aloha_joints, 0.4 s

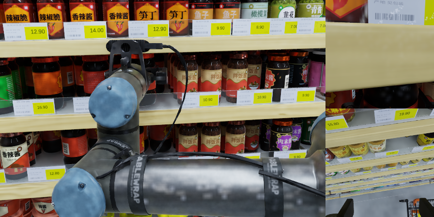R joints -73 -54 -112 -78 83 16, 371 -458 -124, 49 1 -87, -1 -100 -2, 88. L joints -12 -71 -115 7 7 -2, 448 592 90, 99 -10 3, -10 -99 1, 67. Camera -376 527 236, 96 2 -29, 2 -100 -1
[-0.205, -1.232, -2.003, 0.115, 0.119, -0.031, 0.77, -1.271, -0.936, -1.949, -1.357, 1.456, 0.279, 1.00]

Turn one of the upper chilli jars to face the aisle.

[-0.306, -1.076, -2.091, 0.031, 0.496, -0.010, 0.61, -1.271, -0.936, -1.949, -1.357, 1.456, 0.279, 1.00]
